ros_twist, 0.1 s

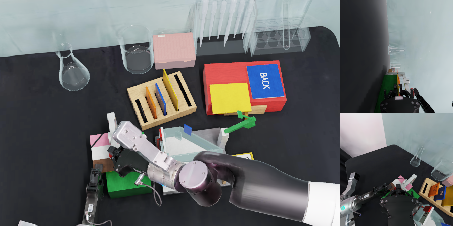R 441 150 141, 48 73 -49, 84 -55 0, 0. L 420 193 68, 99 -14 0, 0 0 100, 11. Camera 96 35 1084, 42 -2 -91, -4 -100 0

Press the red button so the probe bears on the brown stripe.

right_twist: {linear: {x: 0.010, y: 0.002, z: 0.022}, angular: {x: 0.08, y: -0.07, z: -0.01}}
right_gripper: {position: 0.000}
left_twist: {linear: {x: 0.000, y: 0.000, z: 0.000}, angular: {x: 0.00, y: 0.00, z: 0.00}}
left_gripper: {position: 0.009}
